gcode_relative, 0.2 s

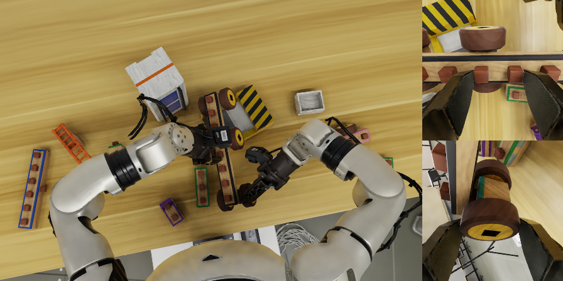R 145 -100 113, -44 69 -57, 30 -49 -82, 51. L 258 -48 138, -2 -50 -86, -100 1 1, 45. Camera 126 -11 894, 19 -4 -98, -18 -98 0

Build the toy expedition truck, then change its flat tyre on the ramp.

T1 G91 G1 X0.1 Y2.0 Z2.9 A0.3 B-0.1 C0.1 S11.2
T2 G91 G1 X0.0 Y0.0 Z0.0 A0.0 B0.0 C0.0 S0.0
